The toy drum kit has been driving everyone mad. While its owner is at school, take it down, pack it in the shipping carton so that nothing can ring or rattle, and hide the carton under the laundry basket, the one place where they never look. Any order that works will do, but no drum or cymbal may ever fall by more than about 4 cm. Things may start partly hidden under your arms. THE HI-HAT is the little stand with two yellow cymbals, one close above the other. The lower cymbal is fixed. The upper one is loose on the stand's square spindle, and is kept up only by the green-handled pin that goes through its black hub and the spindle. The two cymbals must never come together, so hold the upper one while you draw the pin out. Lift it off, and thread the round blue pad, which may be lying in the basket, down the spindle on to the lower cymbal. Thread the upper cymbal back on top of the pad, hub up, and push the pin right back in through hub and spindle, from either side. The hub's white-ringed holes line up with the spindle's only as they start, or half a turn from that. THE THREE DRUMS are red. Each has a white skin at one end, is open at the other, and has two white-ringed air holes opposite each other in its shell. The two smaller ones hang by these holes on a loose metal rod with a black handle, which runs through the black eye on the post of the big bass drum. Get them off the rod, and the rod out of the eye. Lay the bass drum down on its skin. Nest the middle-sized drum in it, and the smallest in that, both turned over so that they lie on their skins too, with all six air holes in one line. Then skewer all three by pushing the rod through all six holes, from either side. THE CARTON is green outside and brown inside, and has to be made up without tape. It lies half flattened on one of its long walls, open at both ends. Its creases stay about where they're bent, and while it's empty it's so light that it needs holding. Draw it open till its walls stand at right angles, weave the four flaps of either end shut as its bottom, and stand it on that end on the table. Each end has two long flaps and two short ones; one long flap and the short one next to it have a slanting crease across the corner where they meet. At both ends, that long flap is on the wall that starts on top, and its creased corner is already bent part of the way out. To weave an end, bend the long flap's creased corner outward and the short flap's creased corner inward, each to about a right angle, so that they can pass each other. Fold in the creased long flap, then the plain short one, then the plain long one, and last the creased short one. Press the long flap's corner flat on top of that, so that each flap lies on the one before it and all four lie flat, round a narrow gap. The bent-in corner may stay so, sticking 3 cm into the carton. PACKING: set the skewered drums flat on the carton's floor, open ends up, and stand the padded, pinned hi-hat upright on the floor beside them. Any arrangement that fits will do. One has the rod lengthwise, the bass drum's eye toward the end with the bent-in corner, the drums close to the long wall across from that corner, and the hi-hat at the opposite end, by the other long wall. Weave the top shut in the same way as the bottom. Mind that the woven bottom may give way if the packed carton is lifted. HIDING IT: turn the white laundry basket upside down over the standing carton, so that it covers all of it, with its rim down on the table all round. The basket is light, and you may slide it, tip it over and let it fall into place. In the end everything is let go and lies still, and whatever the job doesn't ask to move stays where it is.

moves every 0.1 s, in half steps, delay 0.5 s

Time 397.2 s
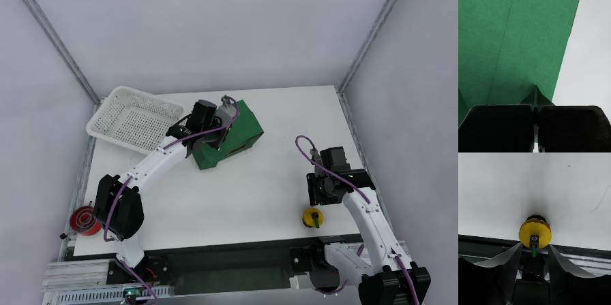C562 R575715316498597525599499510042 L498702371554566552568501427000

R500520448480496500500 L478560452473498514500
R500518452480496500500 L478560452473498514500
R499514460484496499500 L478560452473498514500
R499514462484496499500 L478560452473498514500
R499514462484498499500 L478560452473498514500
R501514462484498499500 L478560452473498514500
R501514462484498499500 L478560452473498514500
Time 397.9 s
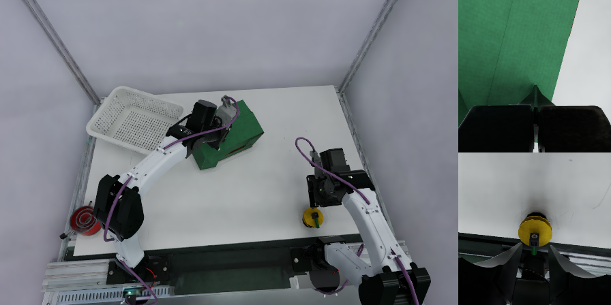C562 R576716314499597523599499510042 L498702371554566552568501427000

R501514462486498499500 L478560452473498514500
R501514464486498499500 L478560452473498514500
R499514464486498499500 L478560452473498514500
R499514464486498499500 L478560452473498514500
R499514464486498499500 L478560452473498514500
R501514464486498499500 L478560452473498514500
R501514464486498501500 L478560452473498514500
R500510468486498501500 L478560452473498514500
R500508474490498499500 L478560452473498514500
R498508476490498499500 L478560452473498514500
R498506476490498499500 L478560452473498514500
R500508476490498499500 L478560452473498514500
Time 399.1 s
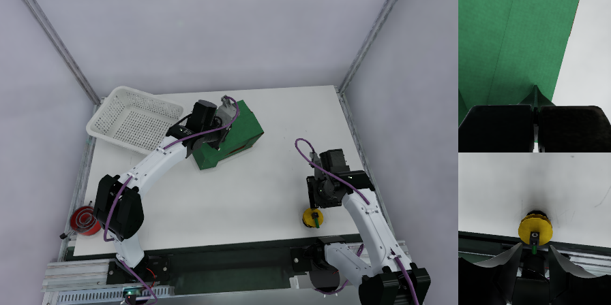C562 R576716313499598522599499511042 L498702371554566552568501427000

R500506478490498499500 L482560448477498518500
R500506478490498499500 L486560445478500520500
R500506478490498499500 L495560437486500529500
R500506478492498499500 L501560430489500533500
R500506478492498499500 L504560426495498542500
R500506478492498499500 L497560430498496546500
R500506478492498499500 L486556441504492550500
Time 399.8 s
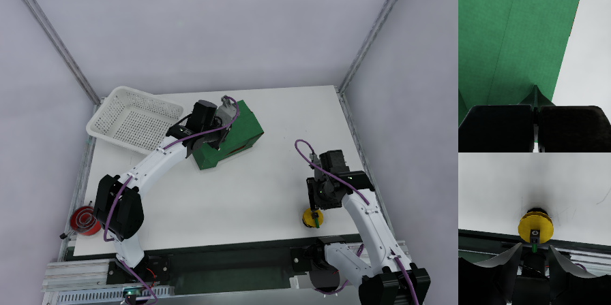C562 R576717312499598520599499511042 L498702371554566552569501427000

R500508478490498499500 L477546454512490549500
R500506480492498499500 L475544460514488551500
R499506486494500500500 L475542464518488552500
R499504490 L474538468520486552500
